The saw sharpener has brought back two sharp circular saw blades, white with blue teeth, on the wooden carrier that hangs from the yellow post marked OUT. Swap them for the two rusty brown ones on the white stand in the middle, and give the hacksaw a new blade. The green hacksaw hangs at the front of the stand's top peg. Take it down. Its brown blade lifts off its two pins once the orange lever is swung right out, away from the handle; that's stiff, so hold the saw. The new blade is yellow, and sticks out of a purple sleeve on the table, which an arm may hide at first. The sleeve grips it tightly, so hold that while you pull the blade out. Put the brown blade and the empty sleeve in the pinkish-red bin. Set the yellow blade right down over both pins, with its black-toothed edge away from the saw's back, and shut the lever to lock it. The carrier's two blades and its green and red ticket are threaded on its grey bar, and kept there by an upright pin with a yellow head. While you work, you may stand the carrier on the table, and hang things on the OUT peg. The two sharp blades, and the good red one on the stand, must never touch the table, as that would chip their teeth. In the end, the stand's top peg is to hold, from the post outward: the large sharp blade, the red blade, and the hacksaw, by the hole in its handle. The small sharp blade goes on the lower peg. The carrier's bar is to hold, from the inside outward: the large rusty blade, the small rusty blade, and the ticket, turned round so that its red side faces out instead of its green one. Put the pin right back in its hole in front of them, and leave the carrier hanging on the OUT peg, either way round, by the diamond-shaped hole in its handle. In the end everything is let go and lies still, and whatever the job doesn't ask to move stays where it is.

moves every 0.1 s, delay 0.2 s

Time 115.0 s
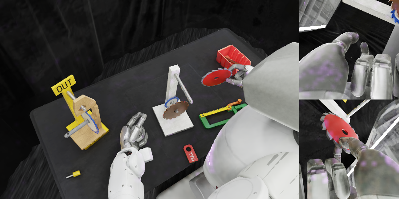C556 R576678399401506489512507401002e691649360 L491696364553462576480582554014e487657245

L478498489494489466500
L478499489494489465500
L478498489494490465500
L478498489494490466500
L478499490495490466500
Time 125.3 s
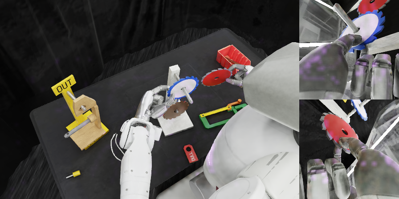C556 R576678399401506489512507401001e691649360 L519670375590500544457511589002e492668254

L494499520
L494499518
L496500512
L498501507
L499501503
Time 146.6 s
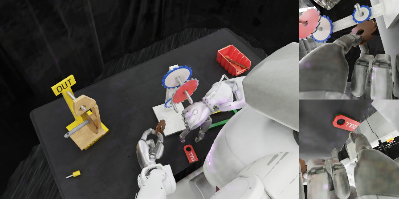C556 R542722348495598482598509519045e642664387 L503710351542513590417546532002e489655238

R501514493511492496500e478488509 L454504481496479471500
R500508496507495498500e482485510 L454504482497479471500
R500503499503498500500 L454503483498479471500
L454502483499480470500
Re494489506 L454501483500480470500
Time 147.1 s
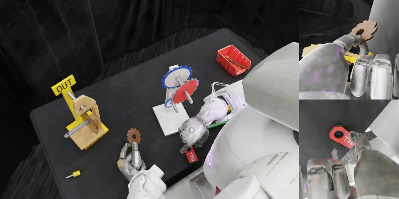C556 R543729344502600501595498532045e631659391 L477712341507505600450587499002e489647231

Re491485508 L453499484501479471500
L454497485504479471500
L455496486505480471500
L457494486507481470500
Re488480509 L458492487508481470500
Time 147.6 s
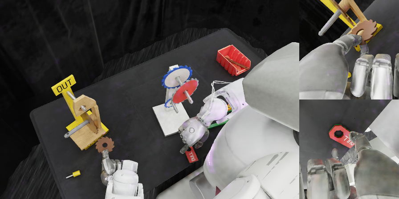C556 R542729344501600501595498532045e629656393 L452712332470507595509600496002e488639229

Re486478510 L460491488510481471500
R499500502 L463490490511482471500
L467490493513484470500
L471488496515485471500
Re488481507 L477487501517487471500
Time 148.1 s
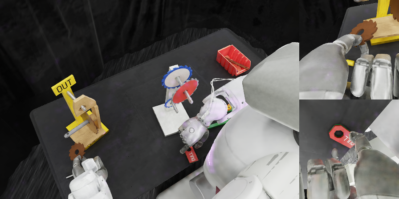C556 R542729344501600501595498532045e626651395 L431708326444514582559576527002e488637229

Re488481507 L482485507518488471500
L489484513518490471500
L494484517518492472500
L499486517515494477500
Re491487504 L502487517513496481500
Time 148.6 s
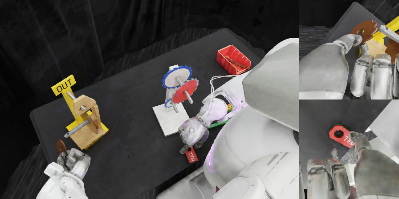C556 R542729344501600501595498532045e624648396 L422701329437521575577528557002e487642232

Re491487504 L502492512508498487500
L501495507505499492500
L500497503502499497500
hold
hold
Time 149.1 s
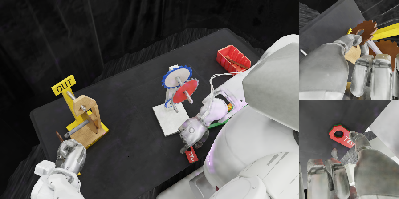C556 R542729344502600501595498532045e622645397 L422696335438524575577496564002e486646236

hold
hold
hold
hold
R501505500 L501501501504500503500
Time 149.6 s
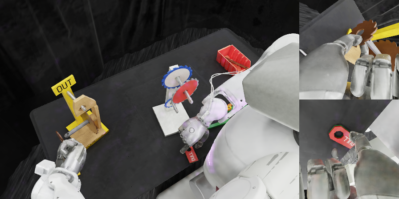C556 R543729344502600501595498532045e622645397 L422696335438524575577497564002e486646236

R501511500 L502502503507500505500
R501511500 L504504504506500505500
R501509500 L505503504506499505500
R501507500e493495500 L507502505504500503500
R501504499e492493501 L508502507
R500502500 L507501508
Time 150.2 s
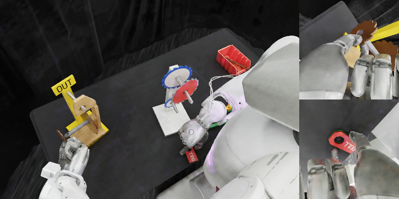C556 R543734344502600501595498532045e621646396 L424697337436511576576497564002e487648236

R500503500 L508502507
R500502500500501500480 L511502510496500504500
R500500500500501500480 L513503512492501507500
R501500500501500499493e495494501 L513502513492501508500
R500501500501500499493e494494501 L514502513492501508500e501504500
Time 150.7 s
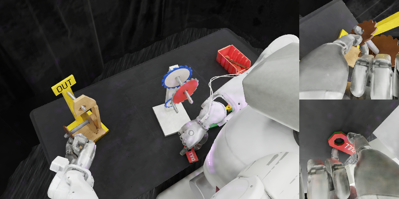C556 R543735344501600501595498531036e619645396 L429698342436512576577505564002e487649236

R500501500500500500493 L511502510495501505500
L507503506
R500495500 L503501503
R500489500
R500483504499502502490
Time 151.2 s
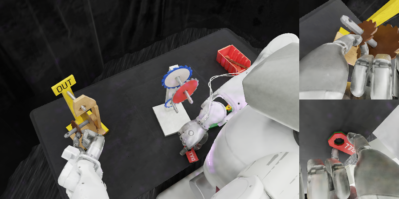C556 R543734344502600501595498531036e620643397 L434698346436512576577515562002e487649236

R501481506497505503490
R500483514493511508490
R500486521491516512490e534495504
R502486530488522515490e542497501
R502483536486525519490
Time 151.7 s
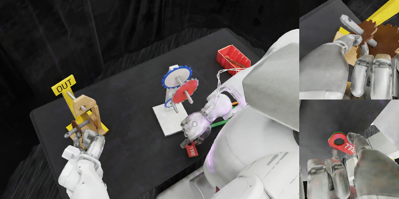C556 R543725350489599492598512516036e630641398 L434698347436512576577515562002e487650236

R503483538486527519490
R504483538486527519490
R505483536487525518490
R505484534487524517490
R504488528490519514490
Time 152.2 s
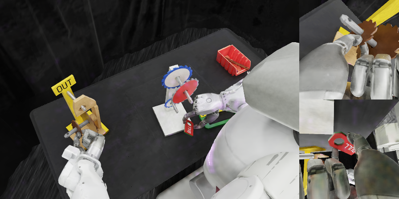C556 R543715370448584483582543463036e650643396 L434698347436512576577515562002e487650236

R503490521492515511490
R502493513494510507490
R501497508497506504490
R500498504498503502490
hold
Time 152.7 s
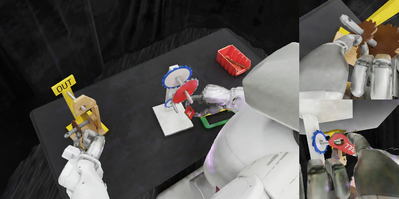C556 R545710380430570488561550438036e657645393 L434698347436512576577515562002e487650236

hold
hold
L500500500500500500516
L500500500500500500516
L500500500500500500510
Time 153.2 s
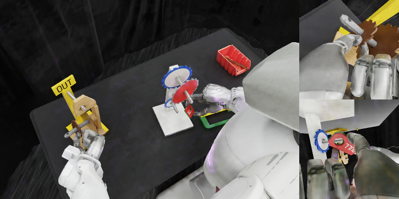C556 R545710380429570487560550438036e657645393 L434698347436512576577515562005e487649236

hold
L504499495
L507498491
L512501487500502498500
L516504484501504496500
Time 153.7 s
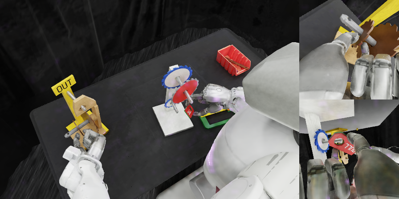C556 R544710380429570487560550437036e657645393 L435698345436512576577515562015e488648235

L522510486503506491500
L527516489504509488500
L538516497505509486500
L547513505506508485500
L553510512507509485505
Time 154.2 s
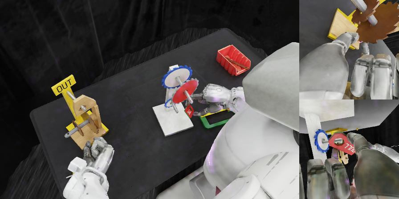C556 R544710380429570487560550437036e657645393 L447703340447516583585500553015e488644231

L557506516507509485505
L558503517506508486500
L558502516506508486500
L558502514506508486500
L558501513505508486500e512526503
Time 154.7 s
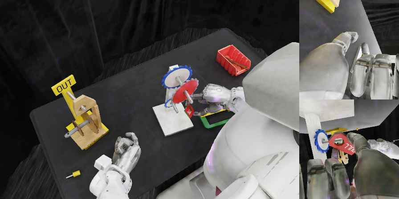C556 R544710380429570487560550437036e657645393 L480706348468517593588467536019e491653233

L559500512504508486505e515528502
L560502510504508486505
L559500511504508486500
L559498512504508486500
L555497514504507486500
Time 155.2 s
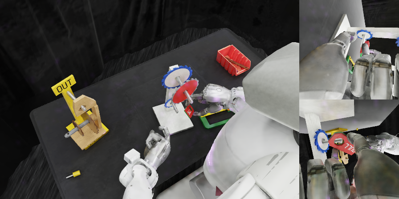C556 R544710380429570487560550437036e657645393 L512707355487514598580443519023e498666236

L550496515504506487500e524531512
L539497514504505489500e524528512
L532499512503504491500
L520499509502503494500
L511499506502502496500
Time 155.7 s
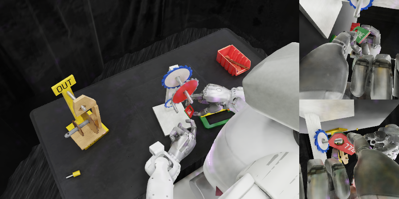C556 R544710380429570487560550437036e657645393 L536706363500509600567426506023e506678242

L505499503
Le506503499
Le505502498
hold
hold
